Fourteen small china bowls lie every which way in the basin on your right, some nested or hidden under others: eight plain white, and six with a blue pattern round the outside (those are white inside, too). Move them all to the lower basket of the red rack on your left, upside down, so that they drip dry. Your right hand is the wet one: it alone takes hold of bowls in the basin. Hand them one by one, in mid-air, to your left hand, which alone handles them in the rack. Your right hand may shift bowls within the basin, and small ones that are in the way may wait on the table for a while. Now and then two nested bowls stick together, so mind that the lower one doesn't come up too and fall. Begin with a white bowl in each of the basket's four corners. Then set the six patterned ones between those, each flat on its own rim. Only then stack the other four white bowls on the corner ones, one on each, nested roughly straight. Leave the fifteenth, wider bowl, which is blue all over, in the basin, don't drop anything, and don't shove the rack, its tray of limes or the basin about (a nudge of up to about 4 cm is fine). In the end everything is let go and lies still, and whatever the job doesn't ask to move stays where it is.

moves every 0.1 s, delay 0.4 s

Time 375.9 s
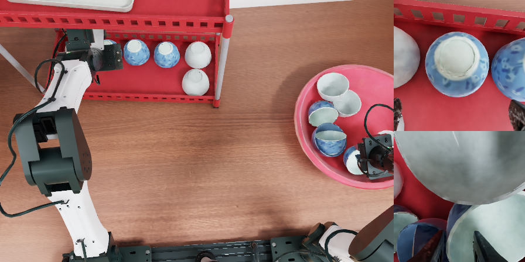C571 R606708313496590543517543411015 L430704382496581559600500507084

L498492494
L498492497
L498496498
hold
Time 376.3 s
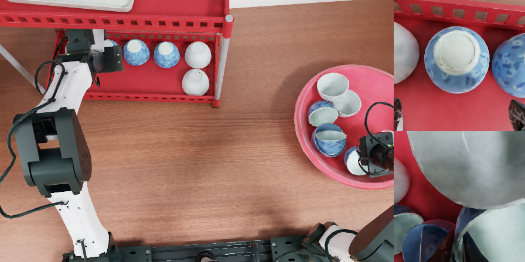C571 R607707313496590544517544412006 L430705381496581558600500507084

L501502499
hold
hold
hold
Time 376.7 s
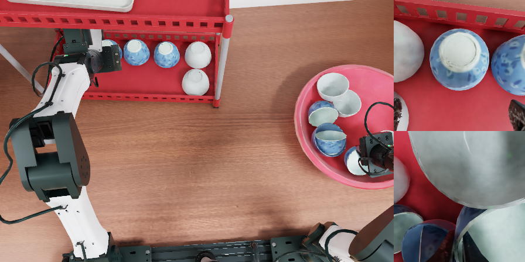C571 R607707313496590544519544412006 L430703380496580560600499508084

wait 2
R502483497502500499495
R505466494503500498495
R504462494502500498495
R504467495501501498495
R503480500
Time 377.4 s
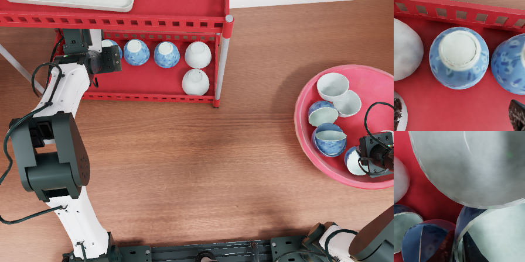C571 R607707313496590544519544412006 L430703380496580560600499508084

R505486502502501498495
R506489504503501497495
R506489503503501498495
R506489503503501498495
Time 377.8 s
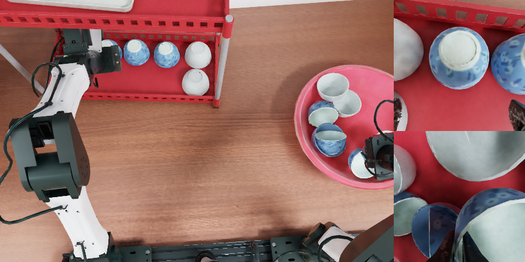C571 R605700310494590542518543411006 L430703380496580560600499508084

R506490504503500498495
R504491504502500498495
R502495502
R500497501
hold
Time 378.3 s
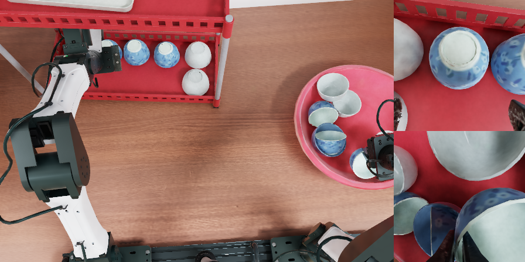C571 R606699309495590542517543411006 L430703380496580560600499508084

hold
hold
hold
hold
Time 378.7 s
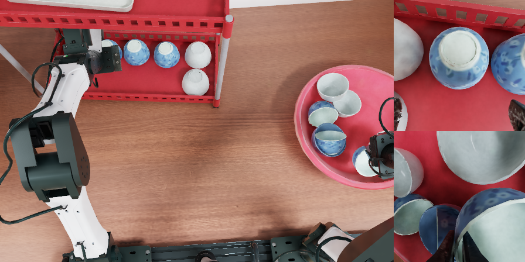C571 R607697310496590544518544412006 L430703380496580560600499508084

R477465502513490502495 L537496475502500494500
R454430505526481504495 L575492450503500487500
R429430509537471505495 L597484434502501474513
R414449512542466506495 L599472438502500465513
R402482507536463512495 L583470445497498456507
R398502503531462517495 L572472448490497452500
R402505500527461519495 L571475449483499451500
R403504494522460521495 L575476446479502451500
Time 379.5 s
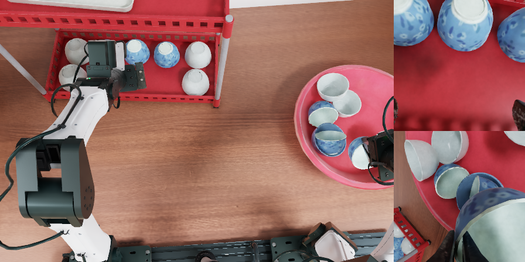C571 R597680310490580560528560425006 L448702366506580560599489505090

R410504490516460521495 L576476444474505453500
R417506486510461521495 L574476442470506455500
R430512486502465518495 L573475442466508458500
R439521487494468516495 L572474440462510461500
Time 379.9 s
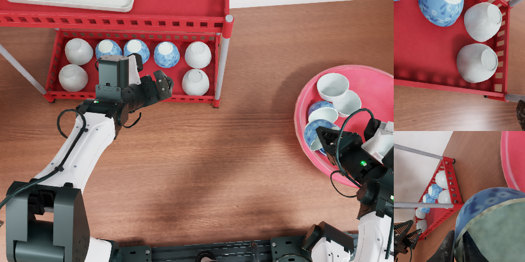C571 R568673315460547578548584475006 L472690350538572558586449508096

R454524489491475511495 L567472444462511466500
R464521489492480508495 L562470447462512470500
R479508493498487504495 L547476463470510478500
R490498498502492502495 L535484477476508485500
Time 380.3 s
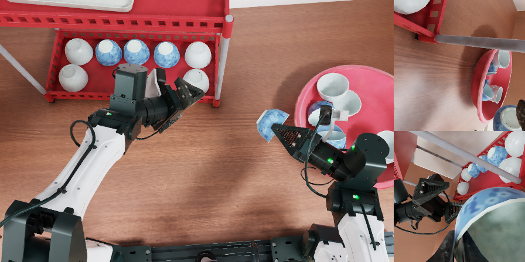C571 R538667315420515559535590526006 L498680332573558536553418523096

R496498498502496501495 L523496494486503493500
R497499499501497501495 L518505505494499498500
R498502499 L521512508497498501500
R498503499 L525516509498498502500
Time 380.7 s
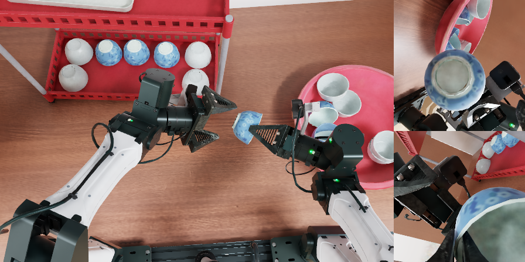C571 R528670315410509542523592531006 L516672318590542511534417544096

R498503499 L525518508498498502500
R498502500 L522515508498498502500
R498502500 L514510507498498501500
R498502499 L509507507
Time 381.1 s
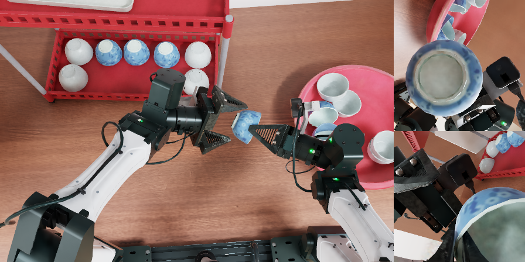C571 R527669315409508540522592533006 L522672317592539507531418548096

L500506506500498501500
L494508504
L495508503
L496508502
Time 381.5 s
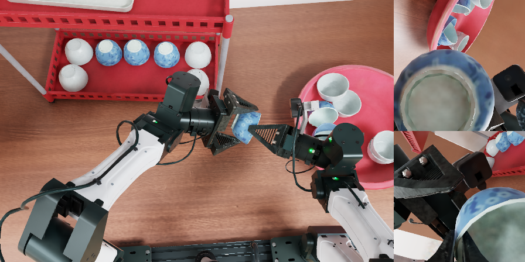C571 R527669315409508540522592533006 L528675318592540507531419550096

L497508502501499502460
L496508502501499502460
R500504498 L498503503502500500460
R500504498 L499503502502500500460
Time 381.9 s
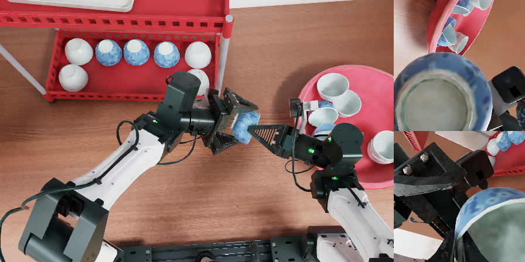C571 R527669315408507539521592533006 L528675318592540507531419550096

R500504498 L499503502502500500460
R500504498 L499503502502500500460
R500504498 L499503502
R500503498 L499503502
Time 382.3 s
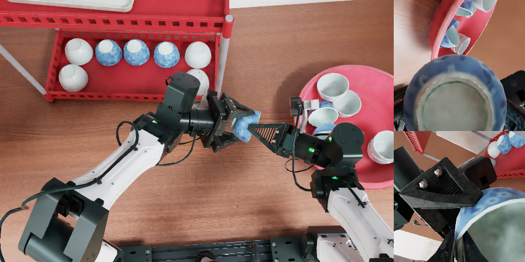C571 R527668315409507540522591535006 L527676318591541508532420551075

R500503498 L499503502
R500503498 L499503502
R500503498 L499502502
R500502498 L499502501
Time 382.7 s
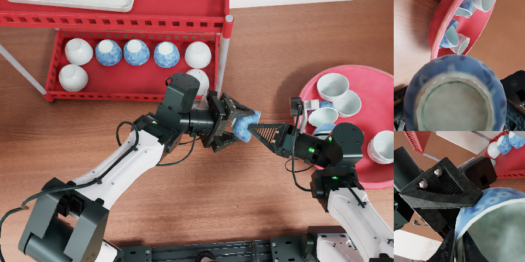C571 R527668315409507540522591535006 L527676318591540508531419550075

R500502498 L499502501
R500502498 L499501501
R500502498 L499501502
R500501498 L499501501
R500501498
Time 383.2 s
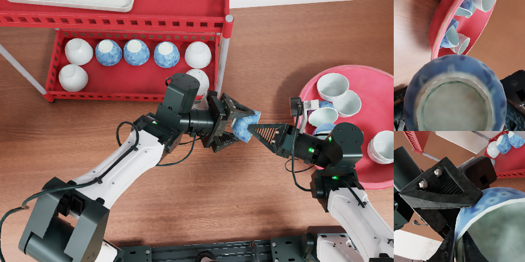C571 R527669315409507540522591535006 L527677318591540508531419550075

R500501498
L499500502
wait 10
L500499502
hold
R500500500500500500522
R499500500500500500522
R500498502503501499515
R503495509508504497500 L506499491494501499490
R503495510509505497500 L508498489493503498490
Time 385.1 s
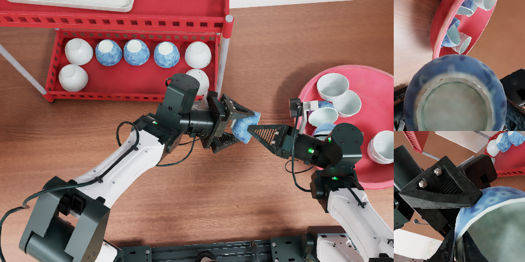C571 R527669314408508539521592533008 L527677318591540507532419549075

R503495510509505497500 L506498490493502498490
R518496508509508495500 L493498498497502499490
R534496504508511494500 L478498506501503499490
R547492509503518491500 L454504527510500504490
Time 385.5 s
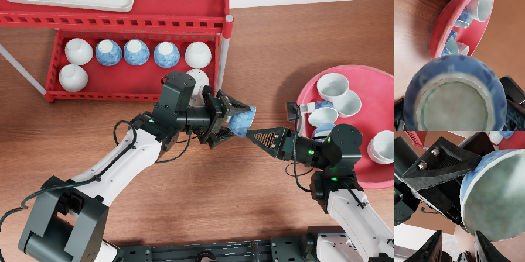C571 R526670312406508534518595527026 L525678321590542513532417546075

R550488514499523487500 L435509548519496508490
R548487517496524481520 L427514557525495513490
R549490519493525476520 L427519557526496517490
R554501521485524470509 L431520554525499520490
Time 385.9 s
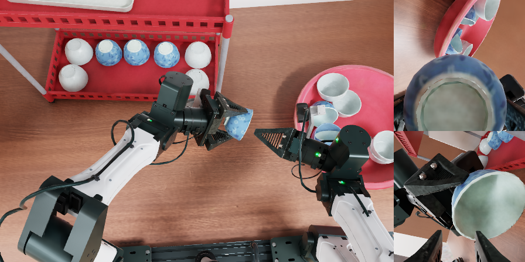C571 R533672313411512544524594523026 L521679321590543511533420550075

R561508522478523466500 L433519553524500521490
R565511524474519461500 L434518552523502521490
R569514523470515458500 L433518551521502521490
R566514522468508456500 L435519547519504525490
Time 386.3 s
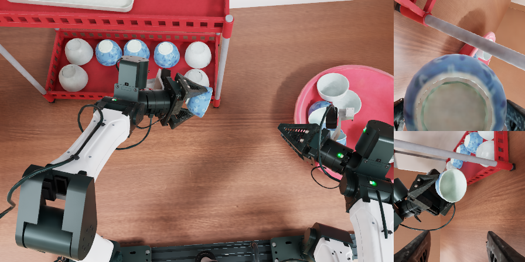C571 R546672315425531558537593499045 L500684337583550525537417542075

R562512520467502456500 L437519542517504528490
R560512518465496458500 L448518530516507537490
R561512517464493459500 L455517520516509545490
R555510515469491465500 L466513511515511553490
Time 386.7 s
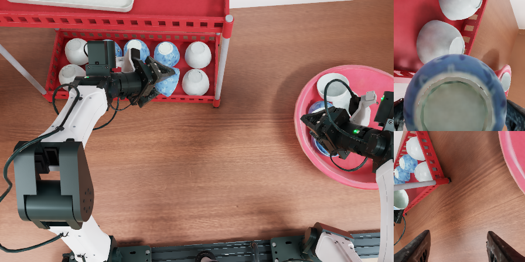C571 R564675320455576548562565456046 L476692356570560538554420527075

R547507512474490471500 L473510507514513558490
R533507506481493481500 L478507503510513552490
R521509504485496488500 L474503501507510546490
R511507502491498493500 L471501502505504535490
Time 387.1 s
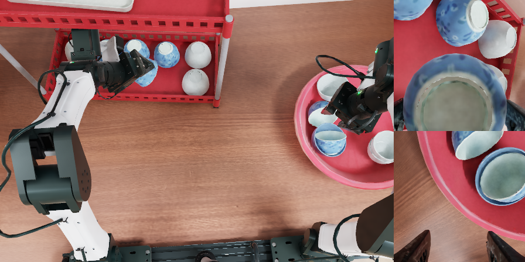C571 R580679325487599508580516442046 L460698365549575545579440514075

R506504503495498495500 L473502504504501527490
R504500503498499496500 L481500502502500518490
R503500503499499497500 L488500500501500511490
R502501503 L493500499500500507490
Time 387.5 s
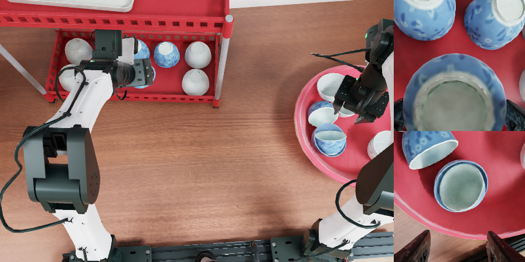C571 R589682326503599486584490447046 L457703367518586548598481498075

R502501503 L495500499500500505490
R501501503 L496500499500500504490
L497499499500501504490
L497500499500501503490
